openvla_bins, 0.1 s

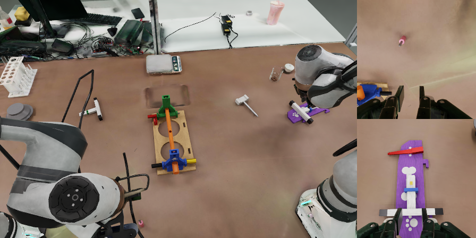R 576 -73 1026, 44 39 81, 40 72 -57, 34. L -170 236 679, -5 32 95, -98 16 -10, 28. Camera 857, 0 -62 -79

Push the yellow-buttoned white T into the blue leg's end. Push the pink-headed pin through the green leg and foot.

128 128 128 128 128 128 98 132 135 126 127 132 134 80
